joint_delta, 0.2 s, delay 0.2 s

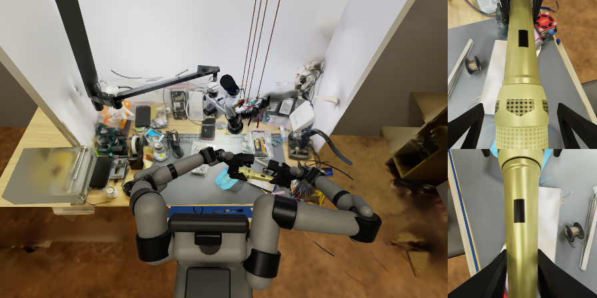R joints -27 92 -47 -117 30 2 -45, 368 -264 106, 15 56 -82, 97 -25 1, 29. L joints -39 20 -59 -96 8 27 -54, 398 -146 107, -18 -69 -70, -97 24 0, 73. Camera -172 -24 1172, 55 -1 -84, 3 -100 3

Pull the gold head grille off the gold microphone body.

R501500500500500500501471 L504498499501499500505435
